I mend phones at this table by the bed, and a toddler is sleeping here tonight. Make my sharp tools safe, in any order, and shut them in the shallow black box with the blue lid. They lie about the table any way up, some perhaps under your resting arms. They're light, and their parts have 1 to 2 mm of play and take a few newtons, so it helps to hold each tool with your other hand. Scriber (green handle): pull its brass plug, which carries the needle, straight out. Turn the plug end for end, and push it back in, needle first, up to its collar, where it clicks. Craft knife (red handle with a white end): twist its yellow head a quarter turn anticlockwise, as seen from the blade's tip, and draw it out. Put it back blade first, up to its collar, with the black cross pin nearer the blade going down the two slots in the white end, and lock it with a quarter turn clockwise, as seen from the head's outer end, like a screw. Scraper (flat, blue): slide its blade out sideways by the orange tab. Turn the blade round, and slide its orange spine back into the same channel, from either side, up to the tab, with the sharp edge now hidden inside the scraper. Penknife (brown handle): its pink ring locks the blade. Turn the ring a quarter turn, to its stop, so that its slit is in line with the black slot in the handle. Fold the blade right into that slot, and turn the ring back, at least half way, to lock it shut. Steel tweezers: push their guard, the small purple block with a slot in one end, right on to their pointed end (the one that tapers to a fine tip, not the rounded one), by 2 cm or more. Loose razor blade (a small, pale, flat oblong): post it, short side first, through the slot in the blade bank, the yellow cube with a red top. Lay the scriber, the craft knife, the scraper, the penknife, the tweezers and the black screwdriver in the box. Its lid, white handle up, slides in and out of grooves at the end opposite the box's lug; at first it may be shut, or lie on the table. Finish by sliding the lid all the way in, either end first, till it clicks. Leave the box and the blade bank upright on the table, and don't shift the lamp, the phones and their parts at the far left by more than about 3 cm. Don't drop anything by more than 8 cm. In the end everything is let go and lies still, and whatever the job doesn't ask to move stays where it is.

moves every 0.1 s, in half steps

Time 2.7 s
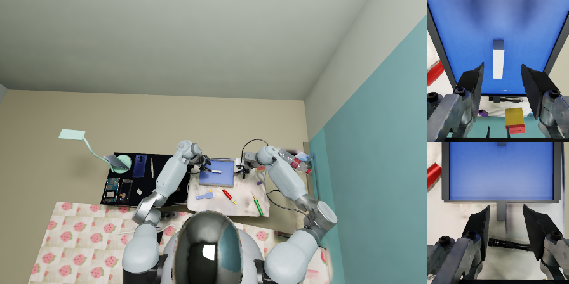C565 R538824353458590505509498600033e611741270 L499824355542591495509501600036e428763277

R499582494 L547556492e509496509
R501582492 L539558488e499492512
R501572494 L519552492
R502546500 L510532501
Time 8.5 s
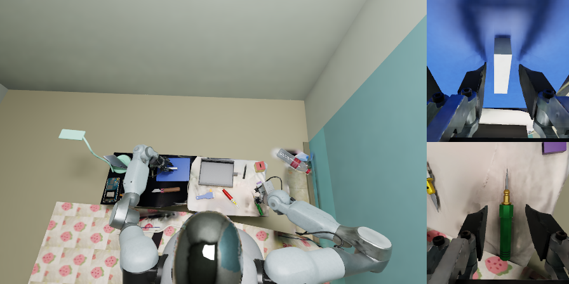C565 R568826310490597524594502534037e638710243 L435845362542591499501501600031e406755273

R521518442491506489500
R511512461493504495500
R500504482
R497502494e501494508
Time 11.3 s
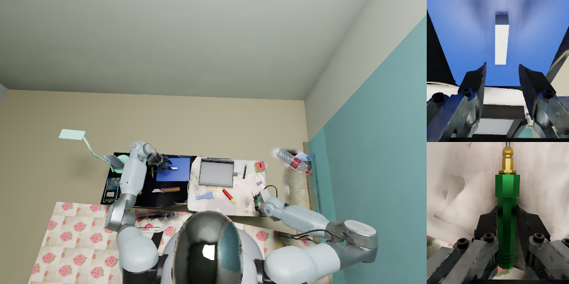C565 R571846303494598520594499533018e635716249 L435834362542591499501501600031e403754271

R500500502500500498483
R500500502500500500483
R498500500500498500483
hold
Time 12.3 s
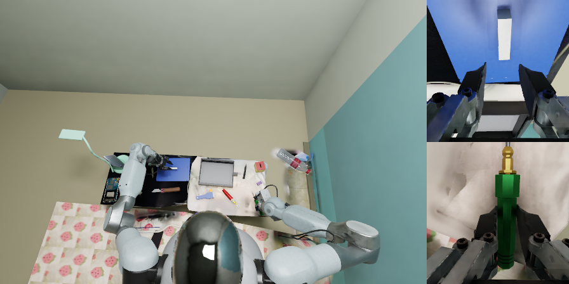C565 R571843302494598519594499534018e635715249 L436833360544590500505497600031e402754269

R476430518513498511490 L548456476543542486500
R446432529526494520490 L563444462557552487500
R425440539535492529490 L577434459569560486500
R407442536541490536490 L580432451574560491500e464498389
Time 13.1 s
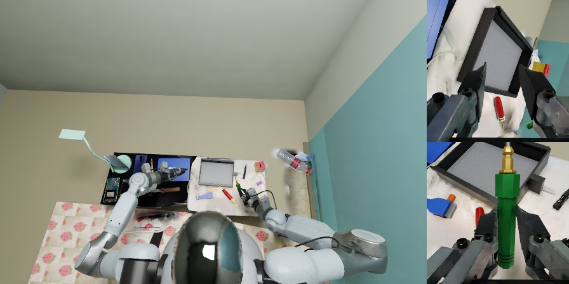C565 R537814322451558565585514551018e636714242 L462808346566563540560423521031e384749230

R397446541547490536490 L585430442587544510500e462450437
R400444547549492536490 L591430436588540514500
R400446547551494536490e445608519 L589430438588534516500
R414454546545496532490e440608507 L585432442586526518500
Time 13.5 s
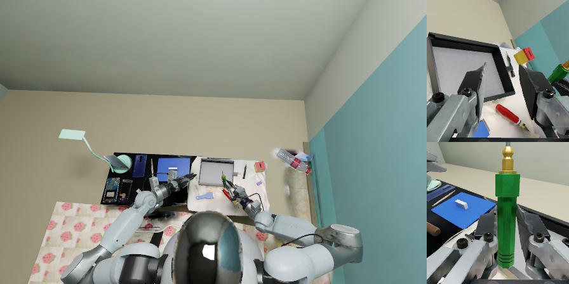C565 R515801332436516575577515562018e628731248 L477795336572540557568441457031e380742219

R430462542539498529490 L581434443584520521500
R455476530528500518490 L574440451574514519500
R472488521515500511490 L567448460564508516500
R489496509507500505490e484530475 L564468492543504510500
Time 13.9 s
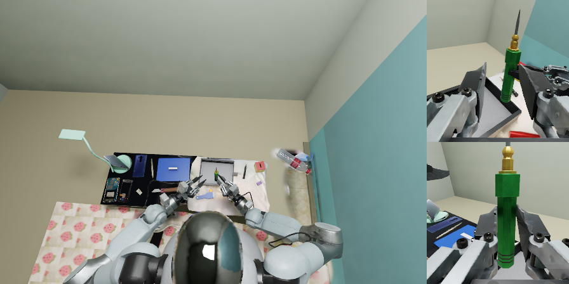C565 R505796337435495575574513566018e620743250 L491785328573518566569481430031e382744213

R496498504e491524465 L568486514525502506500
R504500502 L549492530514500503500
L535500527
L518504517
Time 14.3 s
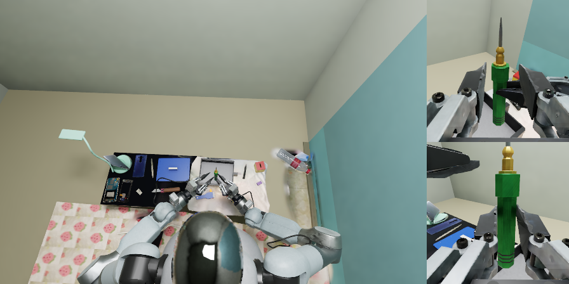C565 R505796338435494576575513565018e619746246 L500784332573514567569489428031e389752216

Re499506486 L507500505
Re499506486
hold
hold
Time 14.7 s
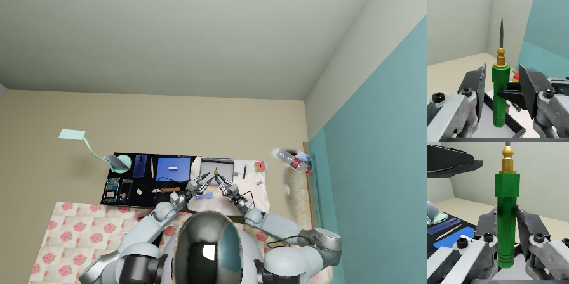C565 R506796338435494576575513565018e619746245 L500784333573514567569489428031e390753217

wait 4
L507500505
L513502511
L524502520
L531504527
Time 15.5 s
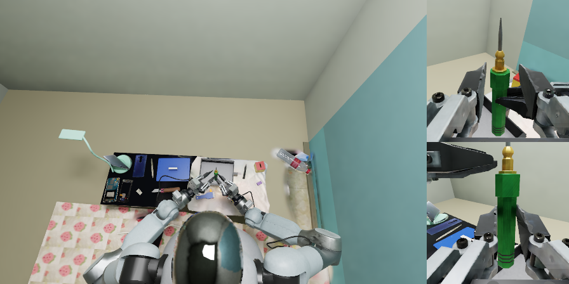C565 R505796338435494576575513565018e618746244 L504784336573514567568489428031e392755219

L522502524
L513504515
L507504507
hold
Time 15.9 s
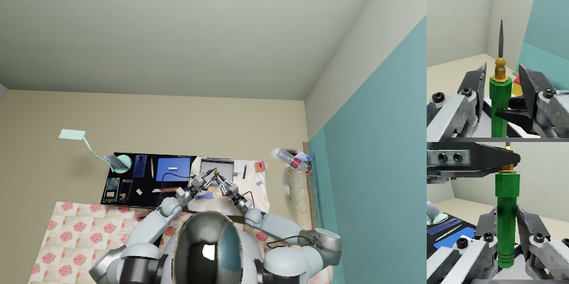C565 R505796338435494576575513565018e618746244 L507784338573514567568489428031e395758221

L498500500498498500468
L498500500498498500468
L502496498500500500478
L500498498500500498491
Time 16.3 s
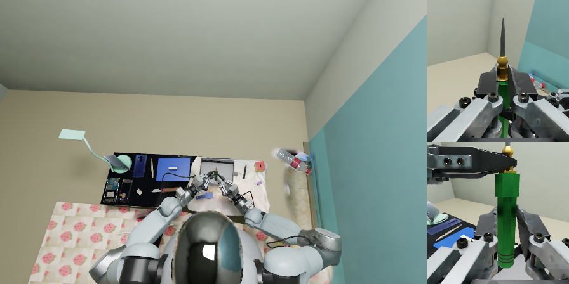C565 R505796338435494576575513565018e618746244 L507785339572515568569489429010e395758221

L500498498500500498491
L500498498500500500491
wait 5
L500494500
L500490502
L500476504
L501464506
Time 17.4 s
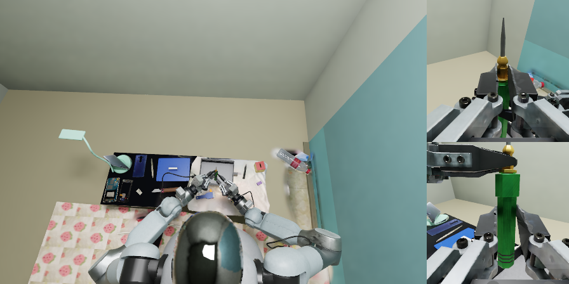C565 R505795337435493575574513566018e618746244 L507783339572516567569488429010e394758221

L503458508
R502504502 L503460508
L500478504509502505491
L498486504517504515491
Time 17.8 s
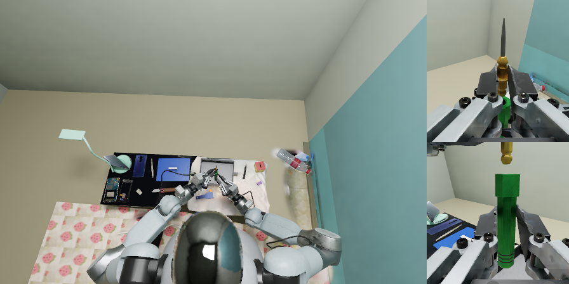C565 R505796338435494576575513565018e618746244 L507778340572515567569493428010e393757223

L500492504537506533491
L502492502554510547491
L502494500570514562491
L500492502581514571491
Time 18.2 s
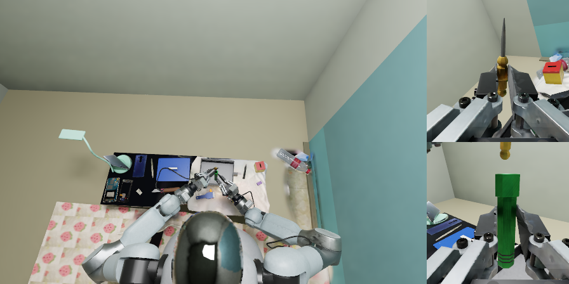C565 R505796338435494576575513565018e618746244 L506777340572514568554551433010e388753228

L504492502583514573491e478482528
L506492499583516573491e482482526
L502494500581516573491
L500494502581514573491
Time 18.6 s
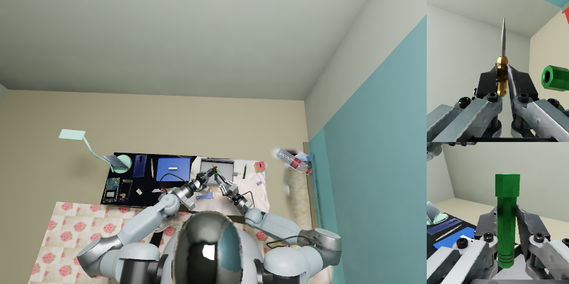C565 R505796338435494576575513565018e618746244 L506776340572512568511595471010e384749233

L502492502583514573491
L504492500583516573491
L502494500583516573491
L500494500581514573491
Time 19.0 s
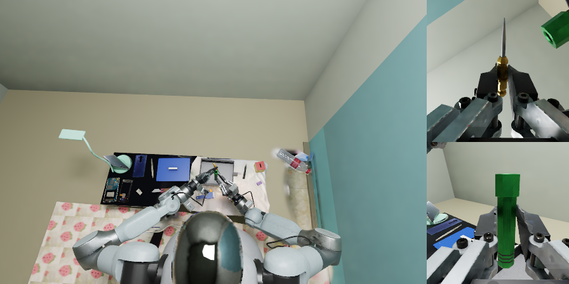C565 R505796338435494576575513565018e618746244 L506775341574510567453578540010e380744240

L500496500579514571491
L502492502576514567491
L502496502561510553491
L502498500544508540491
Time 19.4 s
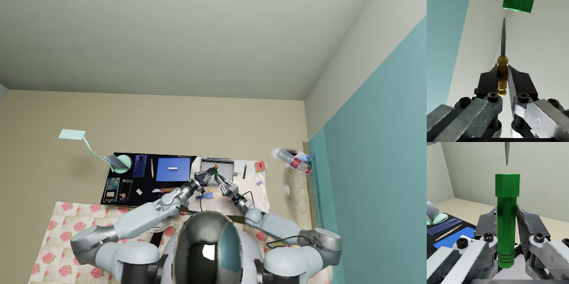C565 R505796338435494576575513565018e618746244 L507774341575511565434523572010e378740245

L500502500524504522491
L498504502509502507491
L500506500
L498504502
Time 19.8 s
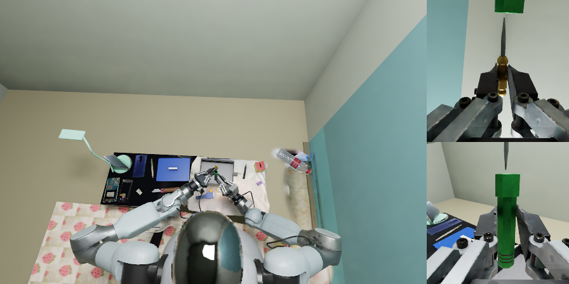C565 R505796338435494576575513565018e618746244 L507774340575511565434513574010e378740246

L498500504
L498500504
hold
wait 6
L500504500
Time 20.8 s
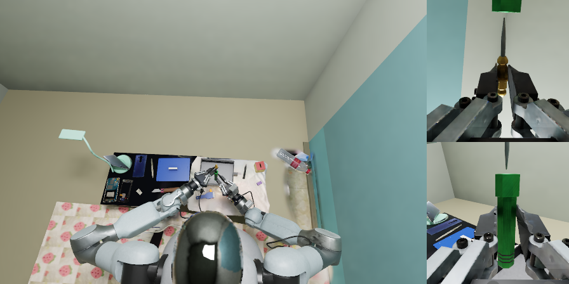C565 R505796338435494576575513565018e618746244 L507775341575511565434513574010e378740246

L500508502
L500512500
L500514498
L499526494
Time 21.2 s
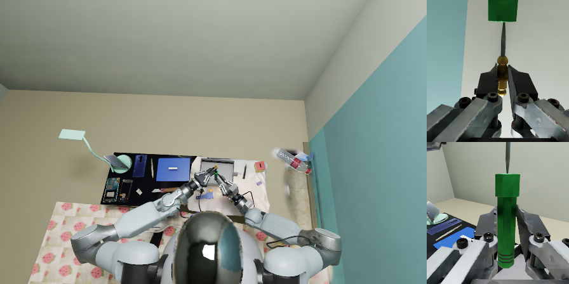C565 R505796338435494576575513565018e618746244 L506777341575510565434512574010e378740246

L501536492
L501540490
L499536492
L499528494
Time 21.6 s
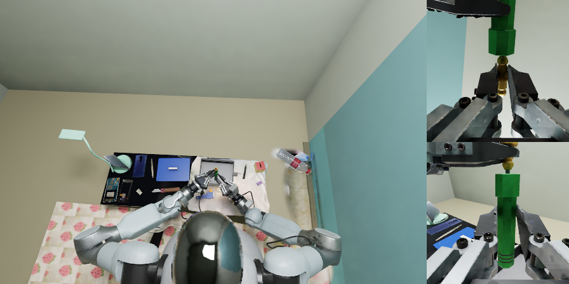C565 R505796338435494576575513565018e618746244 L506783340575511565434512574010e380742245

L500520496
L502508496498500500517
L500506498498500502517
L502504498500500500514
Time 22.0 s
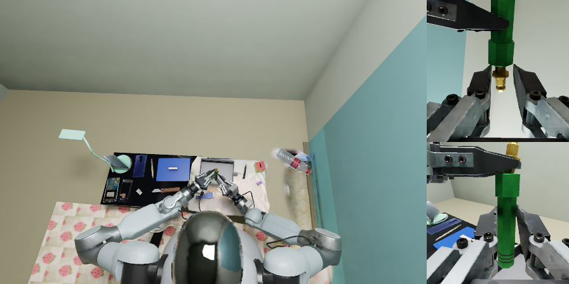C565 R506796338435494576575513565018e618746244 L506785340575511565434512574022e380743245

L502500498500500500506
hold
hold
hold
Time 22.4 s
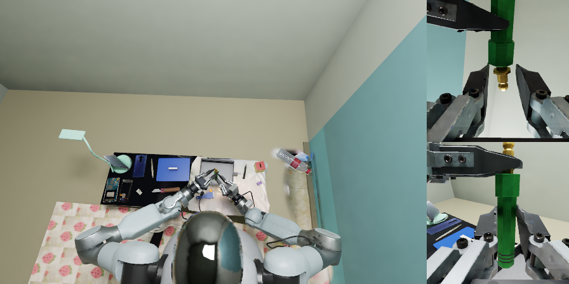C565 R506796338435494576575513565018e618746244 L506785340575511565434512574026e380743245

hold
L502492500
L500484500
L500476502
L499474508502498498500
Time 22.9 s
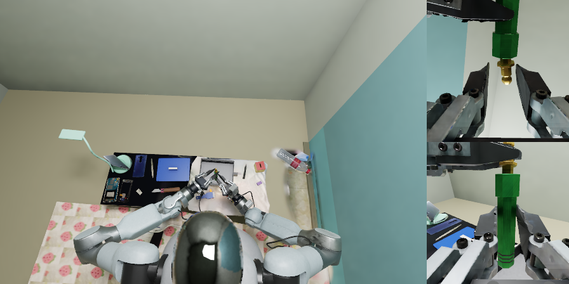C565 R506796338435494576575513565018e618746244 L507783339575512565434513574026e379742245

L501482506502498498487
L498492504502500500487
L500496502502500500490
L498498502
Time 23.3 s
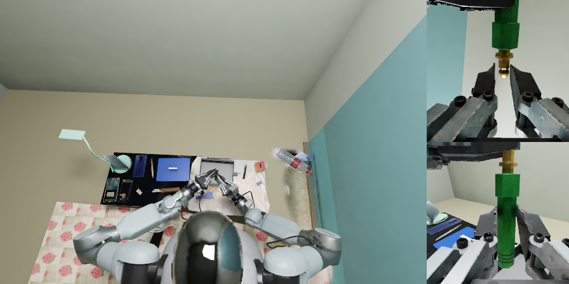C565 R506796338435494576575513565018e618746244 L507781340575511565434512574014e379742245

hold
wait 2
L500500502
L500504502
L498512500
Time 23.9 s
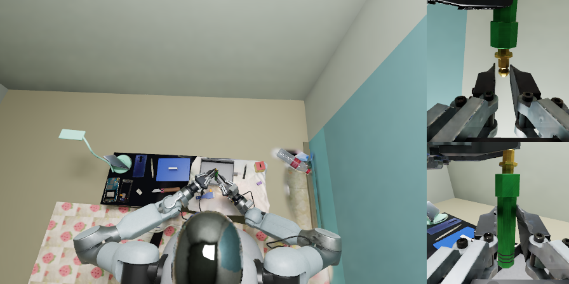C565 R506796338435494576575513565018e618746244 L506781340575510565434512574013e379742245

L500518498
L499524494
L501524494
L500520496
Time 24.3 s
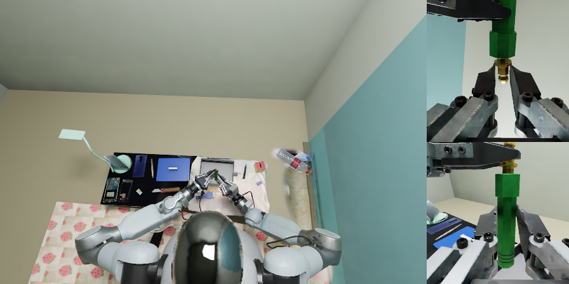C565 R506797338435494576575513565018e618746244 L507784340575509565434512574013e380743245

L498518496
L498516496
L500512496
L500502496498500500515
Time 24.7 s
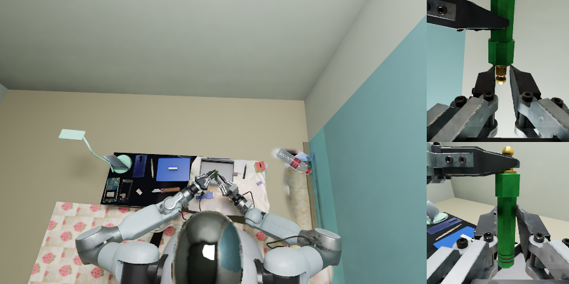C565 R506796338435494576575513565018e618747244 L506785339575510565434512574015e380743245

L498498496498500500515
L498494496498500500511
L498490498
L498492500
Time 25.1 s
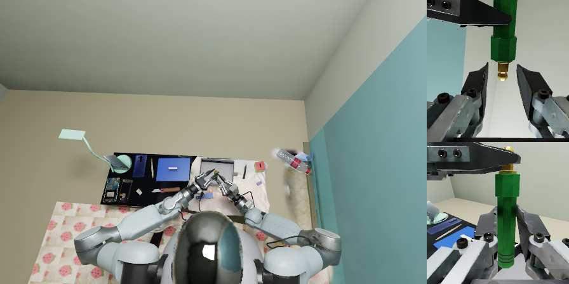C565 R505796338435494576575513565018e618747244 L506784339575511565434512574027e380743244

hold
hold
hold
L487498487
L474496476
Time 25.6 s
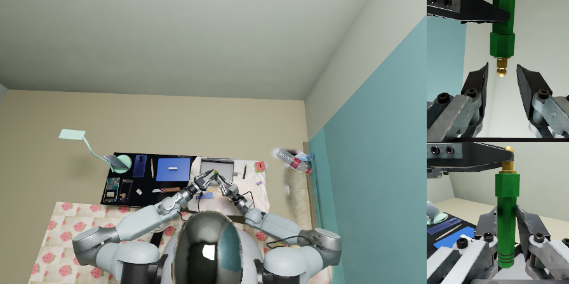C565 R505796338435494576575513565018e618746244 L504784337575511565434512574027e378740243

R498506502494502497490 L450500460490500497516
R499512506485502493490e504502480 L434502454481500494516
R497524514469504489490e510492481 L429518466459496490512
R502536522456508484490 L434532482440492485500
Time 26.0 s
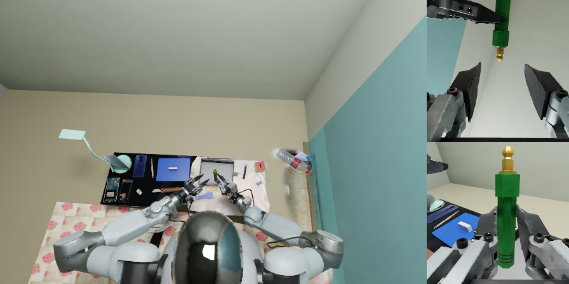C565 R505802339437512577577519561018e619746243 L490787331574521563433533567043e370727239

R496540524446512481490 L427538490428484482500
R493540531440514477490 L417548491418478481500
R487536529442516475490 L415550492416472483500
R485534533444520475490 L413548494416466485500
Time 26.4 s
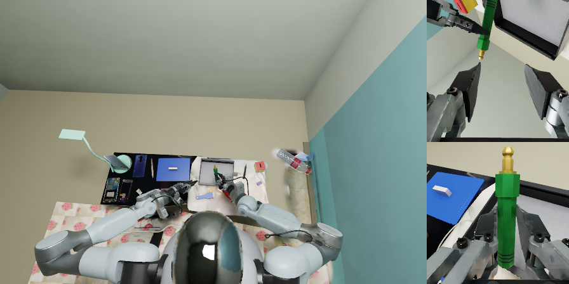C565 R506814344453556568588526539018e616746251 L473798328568549554433571519043e364713239

R483538532444522475490e420554567 L413546498421460489500
R485540537443524473490e397554580 L410550500423456493500
R489546539445528471490 L408552500425448497500
R494548543447528469490 L404550503430444500500
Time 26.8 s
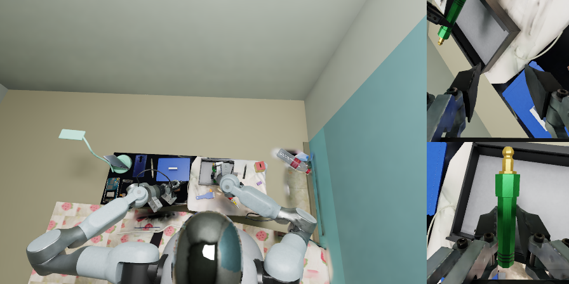C565 R503824348479588543598517511018e595755268 L455809325554574539442567453043e363709240

R495546537453526470490e377494609 L406550500432440504500
R499542536461526471490e391470606 L406552504434436506500
R506532528474518476490 L410552502439432510500
R507524515482510483490 L406554504443430515500
